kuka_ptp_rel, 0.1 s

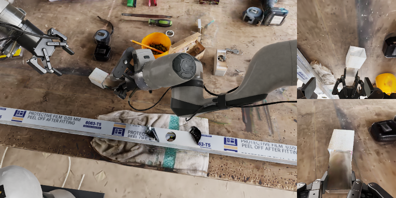R joints 154 -86 -117 -111 -120 158 30, 459 204 26, 21 67 -71, 96 -29 0, 45. L joints 36 13 -15 -129 -30 118 -39, 458 361 139, -10 -57 -82, 98 -18 0, 89. Camera 77 7 698, 44 9 -89, 12 -99 -5

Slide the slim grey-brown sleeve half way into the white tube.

R: PTP_REL {A1 0.24, A2 -0.07, A3 0.02, A4 0.28, A5 0.19, A6 -0.01, A7 -0.14}
R: GRIP(4.8)
L: GRIP(89.0)
